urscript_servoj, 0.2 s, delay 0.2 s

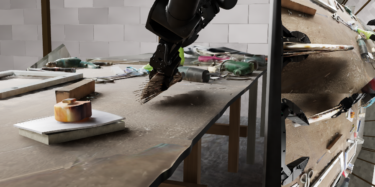R joints 42 -73 21 -79 -28 -46 13, 225 -377 175, 55 61 -57, 81 -57 17, 101. L joints -15 35 -81 -91 -19 10 -4, 213 -63 53, 26 -71 -65, -88 10 -46, 19. Camera -23 1308 243, 21 -96 -16, -98 -21 0
servoj([0.7374, -1.2750, 0.3638, -1.3872, -0.4924, -0.8065, 0.2351]) # right
rq_move(11) # right
servoj([-0.2573, 0.6076, -1.4053, -1.5967, -0.3357, 0.1738, -0.0752]) # left
rq_move(209) # left

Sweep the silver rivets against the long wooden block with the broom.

rq_move(12) # right
servoj([-0.2475, 0.5938, -1.4177, -1.5594, -0.3447, 0.1540, -0.0552]) # left
rq_move(255) # left
